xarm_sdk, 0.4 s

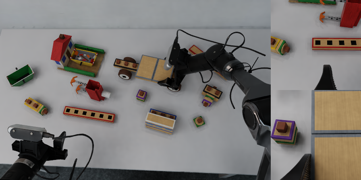R 429 -62 74, 20 67 -71, 96 -27 2, 95. L 171 274 172, 75 -11 -65, -17 -99 -2, 56. Camera 1 -6 849, 41 6 -91, 1 -100 -6
right.set_servo_cartesian([428.6, -62.2, 73.8, 178.8, -44.6, 75.0])
right.set_gripper_position(809)
left.set_servo_cartesian([171.4, 274.1, 172.1, -177.8, -49.3, -11.4])
left.set_gripper_position(480)

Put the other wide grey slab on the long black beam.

right.set_servo_cartesian([420.7, -64.5, 43.8, 182.9, -42.1, 72.5])
right.set_gripper_position(456)
left.set_servo_cartesian([171.4, 274.1, 172.1, -178.0, -49.3, -11.3])
left.set_gripper_position(483)
